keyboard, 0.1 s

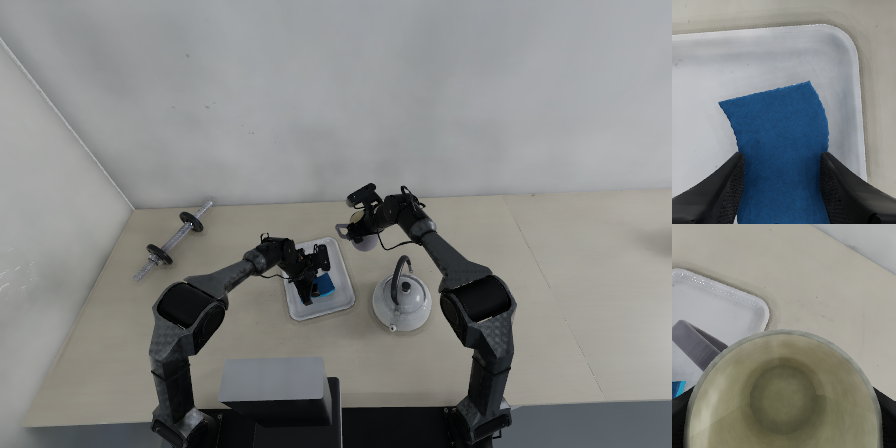R 59 705 551, -30 86 42, 81 0 58, 88. L -87 824 432, 30 95 7, 18 2 -98, 49. Camera 887, -2 78 62, 100 3 0

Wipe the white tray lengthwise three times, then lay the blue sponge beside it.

R> x42 L> x1
